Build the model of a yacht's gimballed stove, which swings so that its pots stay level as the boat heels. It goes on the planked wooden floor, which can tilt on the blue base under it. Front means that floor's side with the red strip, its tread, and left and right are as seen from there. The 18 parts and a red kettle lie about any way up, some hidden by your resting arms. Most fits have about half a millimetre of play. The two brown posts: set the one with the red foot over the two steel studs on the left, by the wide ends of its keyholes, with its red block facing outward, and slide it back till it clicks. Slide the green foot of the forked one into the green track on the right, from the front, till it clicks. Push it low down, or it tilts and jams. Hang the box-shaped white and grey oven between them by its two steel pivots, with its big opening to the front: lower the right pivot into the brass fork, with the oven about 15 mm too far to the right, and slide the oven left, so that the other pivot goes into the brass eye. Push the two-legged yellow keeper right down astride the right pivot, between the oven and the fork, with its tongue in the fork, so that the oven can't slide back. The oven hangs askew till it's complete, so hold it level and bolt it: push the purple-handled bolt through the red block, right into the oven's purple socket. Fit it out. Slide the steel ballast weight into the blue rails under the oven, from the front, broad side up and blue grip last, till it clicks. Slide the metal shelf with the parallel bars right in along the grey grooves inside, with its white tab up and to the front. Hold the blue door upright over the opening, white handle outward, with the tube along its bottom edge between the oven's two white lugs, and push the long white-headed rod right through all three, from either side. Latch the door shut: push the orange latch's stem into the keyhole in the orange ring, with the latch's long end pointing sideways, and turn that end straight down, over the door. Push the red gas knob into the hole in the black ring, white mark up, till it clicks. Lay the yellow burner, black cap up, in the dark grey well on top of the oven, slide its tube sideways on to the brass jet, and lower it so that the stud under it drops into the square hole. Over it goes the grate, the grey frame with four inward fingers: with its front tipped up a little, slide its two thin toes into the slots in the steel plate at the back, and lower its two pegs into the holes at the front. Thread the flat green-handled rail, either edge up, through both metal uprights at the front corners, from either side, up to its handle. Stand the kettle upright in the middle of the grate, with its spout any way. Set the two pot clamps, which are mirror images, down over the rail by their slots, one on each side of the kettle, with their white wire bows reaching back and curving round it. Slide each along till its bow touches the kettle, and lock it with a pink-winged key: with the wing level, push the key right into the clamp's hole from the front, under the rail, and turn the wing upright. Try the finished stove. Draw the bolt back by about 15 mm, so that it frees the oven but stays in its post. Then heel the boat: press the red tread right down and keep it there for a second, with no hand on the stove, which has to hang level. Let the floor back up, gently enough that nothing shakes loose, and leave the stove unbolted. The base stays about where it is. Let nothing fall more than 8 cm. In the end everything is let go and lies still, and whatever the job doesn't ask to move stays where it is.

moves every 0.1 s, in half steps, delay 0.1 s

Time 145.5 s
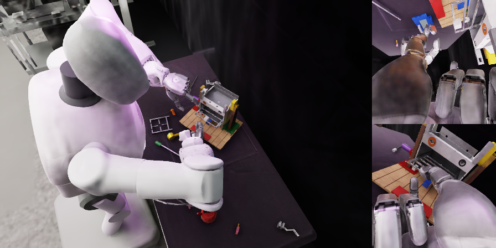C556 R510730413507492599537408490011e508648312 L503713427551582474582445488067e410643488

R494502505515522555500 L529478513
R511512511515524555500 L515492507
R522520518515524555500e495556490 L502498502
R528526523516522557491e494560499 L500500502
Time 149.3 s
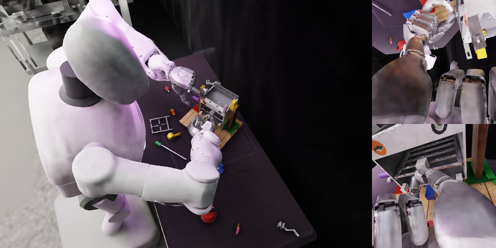C556 R525736429544491590581459457000e507669318 L508709430551582474582444488067e411641488

R503500506e498512498
R504502504
R505502506
R503502506
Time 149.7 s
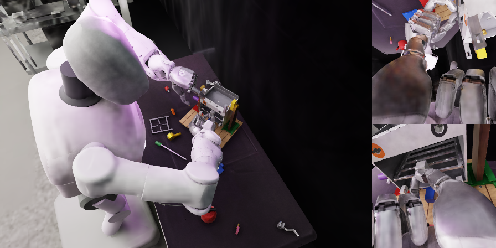C556 R526736430544491590581459457000e506671318 L508709430551582474582444488067e411641488

R503500506
R502500504
hold
hold
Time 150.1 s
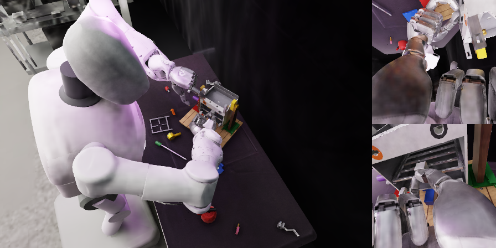C556 R527736431544491590581459457000e506671318 L508709430551582474582444488067e411641488

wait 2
R489500489
R482500480
R484500475
R481500474
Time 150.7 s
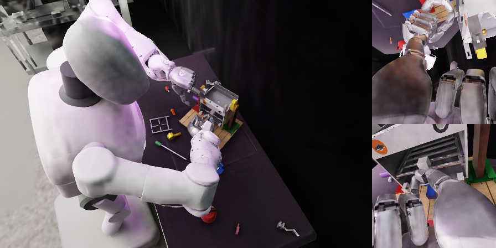C556 R524736429543492590581460457000e506671316 L508709430551582474582444488067e411641488

R491500485
R500498496
hold
hold
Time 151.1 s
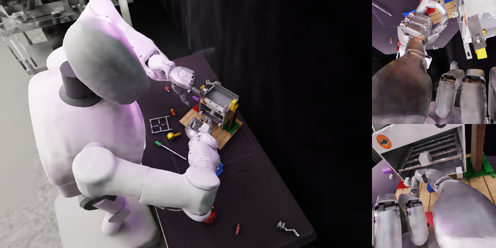C556 R522736426543492590581460457000e506670313 L508709430551582474582444488067e411641488

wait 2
R502498498501508508500
R502498496499516514500
R499498490497528528500
R499496488498536540500
R499508486498540542500
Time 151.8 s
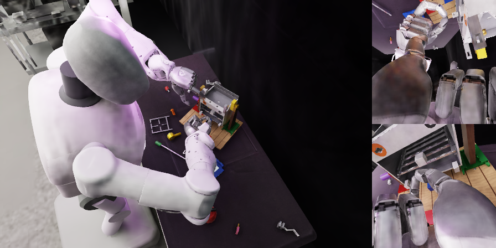C556 R522735425558501581578472444000e506671311 L508709430551582474582444488067e411641488

R501518486496540543500
R499534486496540545500
R499548488498540542500e471568487
R501550494498536538500e467576493
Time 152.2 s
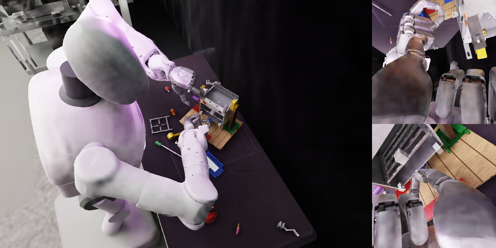C556 R522741422576525560563495423000e503677308 L508709430551582474582444488067e411641488

R506550497497532534500
R507526507500516518500
R505508510498504504500e480534502
R505500506e486522497
